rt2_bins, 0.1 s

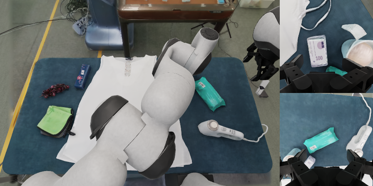R 466 -444 306, -5 -1 -100, -100 -2 5, 85. L 578 -258 89, 6 -1 -100, 73 -68 5, 85. Camera 151 3 837, 39 0 -92, -2 -100 -1

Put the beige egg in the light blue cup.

0 128 128 128 128 128 128 0 127 129 126 128 128 129 0
